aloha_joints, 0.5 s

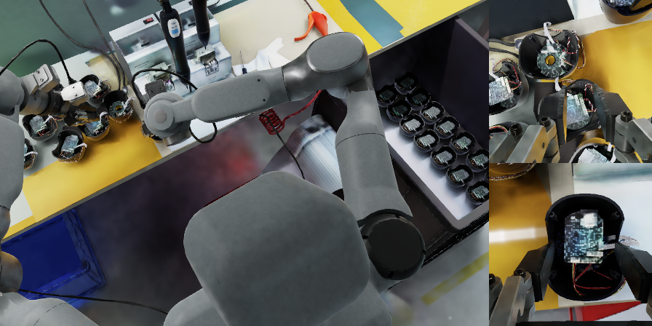R joints -146 -64 102 93 150 -7 66, 604 -53 46, 47 -5 -88, -10 -100 1, 56. L joints -21 -64 43 -50 -14 13 76, 685 82 110, 15 -48 -86, -98 6 -20, 23. Camera -74 93 1089, 40 -24 -88, -51 -86 0
[-0.362, -1.124, 0.751, -0.877, -0.252, 0.227, 1.325, 0.23, -2.541, -1.114, 1.776, 1.619, 2.617, -0.126, 1.156, 0.56]

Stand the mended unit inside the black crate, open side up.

[-0.362, -1.124, 0.751, -0.877, -0.252, 0.227, 1.325, 0.22, -2.562, -1.151, 1.895, 1.398, 2.837, -0.418, 1.238, 0.86]
